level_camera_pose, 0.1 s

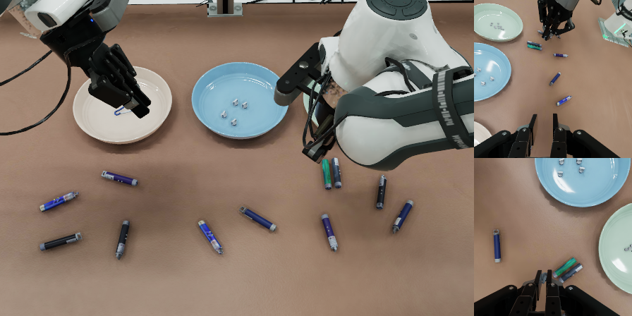R 146 743 505, -12 99 8, 61 1 79, 11. L -147 641 526, 59 77 -27, 2 -34 -94, 25. Camera 854, 1 83 55, 100 -1 0
R537686376488599508561501579011 L463660381559577473502466406025

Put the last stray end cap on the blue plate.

R529687386483598511560501580000 L463660381558577473502466406025
